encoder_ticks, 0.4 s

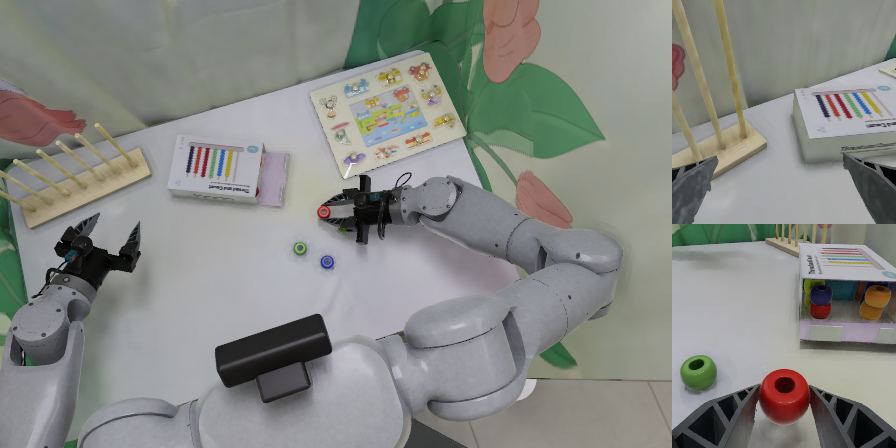R joints -74 -30 28 -85 40 -19 32, 342 -131 47, 34 84 -43, 93 -38 -1, 28. L joints 119 -38 -95 -110 -40 13 -18, 415 257 147, 77 -45 -46, -50 -87 0, 78. Camera 25 -47 1195, 24 -8 -97, -31 -95 0
1206,1712,2369,1080,2506,1826,2408,28,3407,1620,965,802,1590,2200,1844,78

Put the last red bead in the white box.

1321,1511,2396,1268,2478,1903,2463,16,3407,1620,965,802,1590,2200,1844,78
